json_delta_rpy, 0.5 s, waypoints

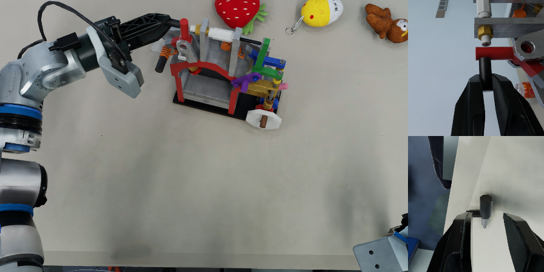R 117 -373 42, 5 -14 -99, 96 29 0, 31. L 418 18 250, 45 -89 0, 0 0 -100, 11. Camera 80 -42 663, 36 0 -93, 0 -100 0

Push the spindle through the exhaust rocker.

{"right": {"position": {"x": 2.0, "y": -6.3, "z": -26.3}, "rotation": {"roll": -0.3, "pitch": -0.2, "yaw": -0.2}}, "left": {"position": {"x": 0.0, "y": -0.1, "z": 0.0}, "rotation": {"roll": 0.1, "pitch": -0.1, "yaw": 0.0}, "grip": 0.00}}
